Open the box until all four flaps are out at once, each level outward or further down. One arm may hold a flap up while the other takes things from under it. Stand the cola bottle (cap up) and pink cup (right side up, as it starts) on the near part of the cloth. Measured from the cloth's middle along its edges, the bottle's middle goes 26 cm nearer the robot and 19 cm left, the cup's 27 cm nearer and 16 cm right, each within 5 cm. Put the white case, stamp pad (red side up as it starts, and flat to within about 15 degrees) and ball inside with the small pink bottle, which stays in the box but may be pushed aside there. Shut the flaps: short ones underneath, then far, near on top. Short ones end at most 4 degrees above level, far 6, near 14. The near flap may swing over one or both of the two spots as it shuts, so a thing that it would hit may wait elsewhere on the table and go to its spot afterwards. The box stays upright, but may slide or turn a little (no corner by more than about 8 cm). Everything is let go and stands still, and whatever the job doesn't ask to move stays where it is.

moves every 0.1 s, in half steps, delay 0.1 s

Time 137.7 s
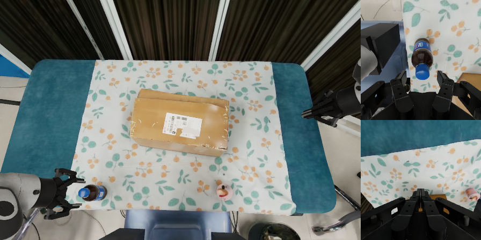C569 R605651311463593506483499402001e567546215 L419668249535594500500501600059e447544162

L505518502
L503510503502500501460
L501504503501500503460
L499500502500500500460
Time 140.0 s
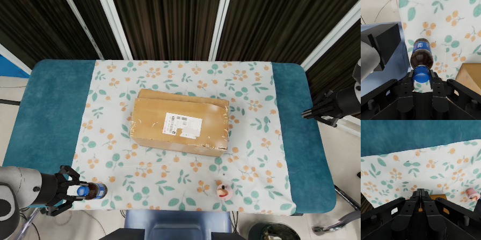C569 R605651311463593506483499402001e567546215 L427659252534594495514500599028e449546157

L549504518498522499490
L547500521500522500490
L547496521503524499490
L554498520501522498490
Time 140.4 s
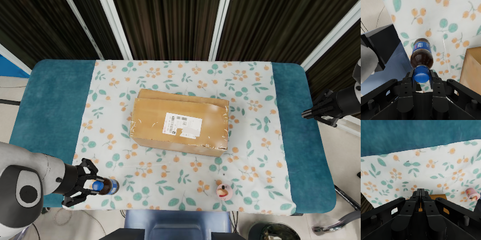C569 R605651311463593506483499402001e567546215 L438661256532594489533500595028e446544161

L529498513500510500490e502494516
L517494510500508500490e508498512
L520492509500512500490
L528494511498512499490
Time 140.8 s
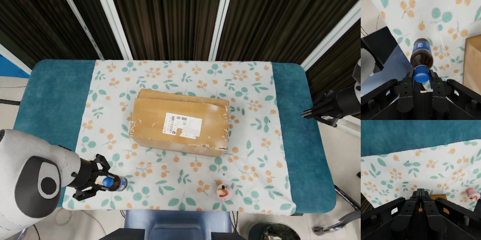C569 R605651311463593506483499402001e567546215 L444662258531594486541500591028e445543164

L522496510498510499490
L516494507501506498490
L515492507501506498490
L517494506500506500490
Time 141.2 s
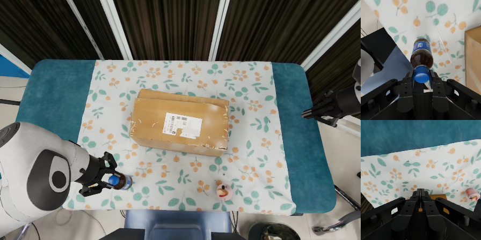C569 R605651311463593506483499402001e567546215 L447662259530594484547500588028e444542167

L516494507500506500490
L514494508500506500490
L506492505
L504494502
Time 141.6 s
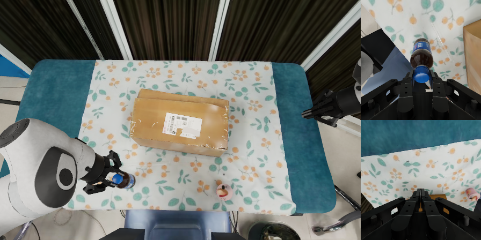C569 R605651311463593506483499402001e567546215 L450662260530594482550500586028e443542169

L500494500
L500492500
L502492501
L502492501
L500494500
L501496498
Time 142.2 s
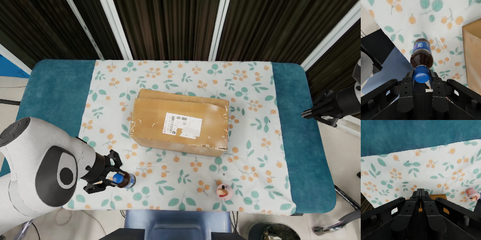C569 R605651311463593506483499402001e567546215 L450662260530594482550500586028e443542169

hold
hold
hold
hold
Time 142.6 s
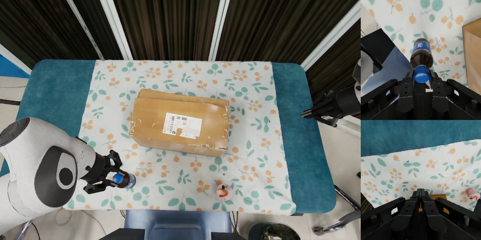C569 R605651311463593506483499402001e567546215 L450662260530594482550500587028e443542169

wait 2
L500516500
L500534500
L499546502
L501542503
L503524503
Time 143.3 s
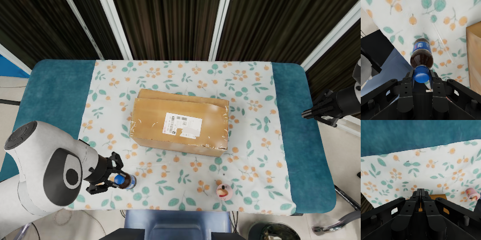C569 R605651311463593506483499402001e567546215 L449669260530594482550501586028e442541173

L503516503
L501510503
L501506503
L502502501502500501532
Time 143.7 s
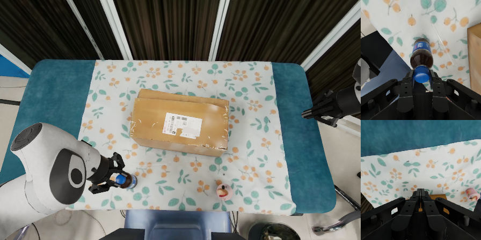C569 R605651311463593506483499402001e567546215 L450670260529594482550501586028e442540176

L502502501502500501532
L502502501500500500532
L501504498500498500523
L501504498500500500514
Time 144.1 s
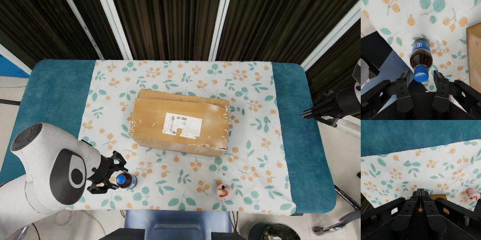C569 R605651311463593506483499402001e567546215 L450670260530594482550501587055e442540175

L498502499500500500505
L500502500
hold
hold
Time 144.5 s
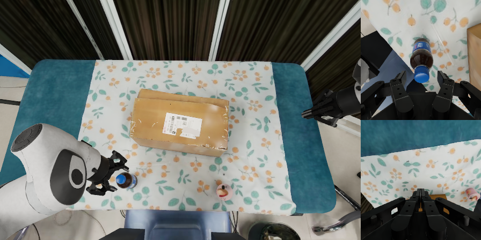C569 R605651311463593506483499402001e567546215 L450671260529594482550501587060e442540175

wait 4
L494478504
L490458507
L485442504
L487446501
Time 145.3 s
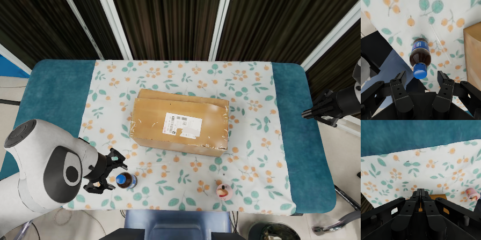C569 R605651311463593506483499402001e567546215 L449664262530594483550500587060e443541172

L486440502500500500525
L482426505500500500525
L479406508500500500521
L477398507499500502512
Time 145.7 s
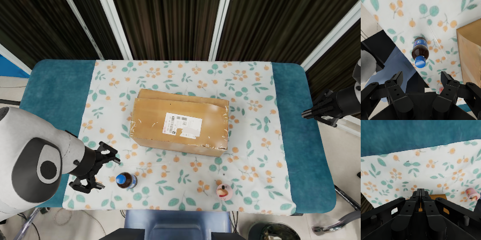C569 R605651311463593506483499402001e567546215 L446649264530594483550499587082e444543165

L477396507
L478396505
L486440502
L495484498
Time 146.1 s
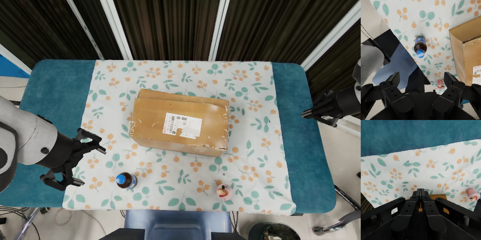C569 R605651311463593506483499402001e567546215 L442629266530594484550499587084e445544161

L500512496
L500506500
hold
hold
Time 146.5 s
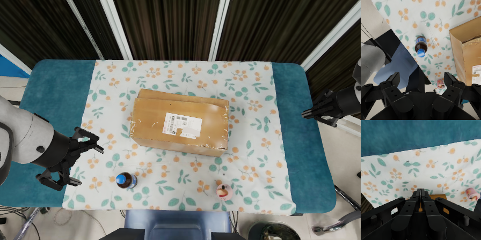C569 R605651311463593506483499402001e567546215 L442631265529594483550500587084e445544161

hold
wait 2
R500500500500498500540
R500500500500498500540
R500500500500500500540
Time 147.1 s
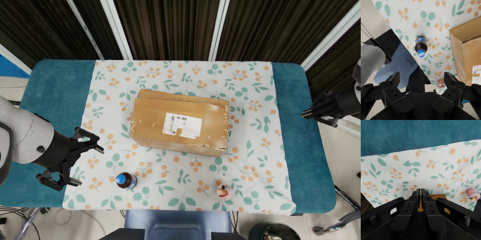C569 R605651311463593506483500401013e567546215 L442631265530594483550500587084e445544161

R500500500500500500540
R500500500500500500540
R500500500500500500540
R500500500500500500540
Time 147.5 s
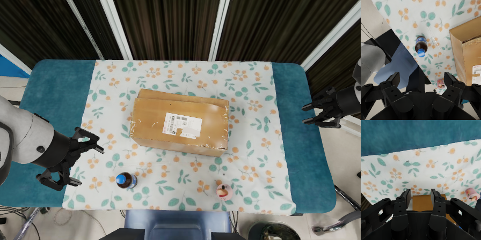C569 R605651311463593506483500401048e567546215 L442631265529594483550500587084e445544161

R500500500500500500537
R500500500500500500528
R500500500500500500519
R500500500500500500510
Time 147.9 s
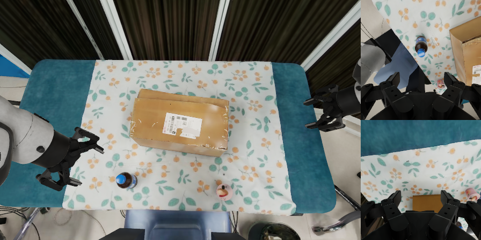C569 R605651311463593506483500401083e567546215 L442631265529594483550500587084e445544161

hold
hold
hold
hold
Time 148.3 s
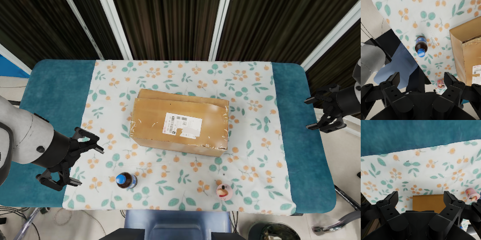C569 R605651311463593506483500401085e567546215 L442631265529594483550500587084e445544161

hold
hold
hold
hold
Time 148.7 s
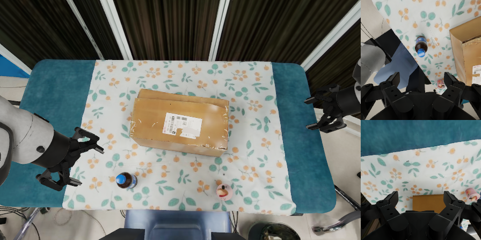C569 R605651311463593506483500401085e567546215 L442631265529594483550500587084e445544161

hold
hold
hold
hold
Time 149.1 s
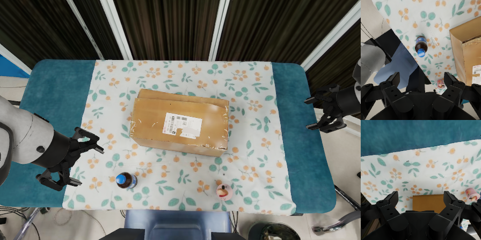C569 R605651311463593506483500401085e567546215 L442631265529594483550500587084e445544161

hold
hold
hold
hold
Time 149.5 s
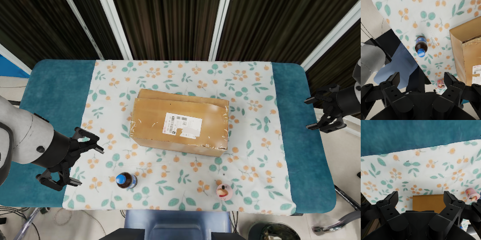C569 R605651311463593506483500401085e567546215 L442631265529594483550500587084e445544161

done
